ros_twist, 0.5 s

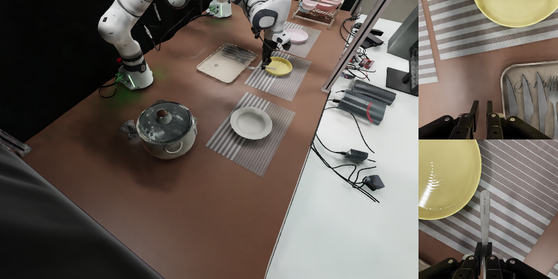R 610 -107 86, 0 -1 -100, 51 -86 1, 8. L 462 131 121, 5 11 -99, -19 -97 -12, 14. Camera 825 -1094 762, -28 47 -84, 86 52 0

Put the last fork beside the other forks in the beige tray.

right_twist: {linear: {x: -0.080, y: 0.020, z: 0.005}, angular: {x: -0.01, y: 0.00, z: 0.72}}
right_gripper: {position: 0.000}
left_twist: {linear: {x: 0.071, y: 0.117, z: 0.001}, angular: {x: 0.07, y: -0.02, z: -0.08}}
left_gripper: {position: 0.014}
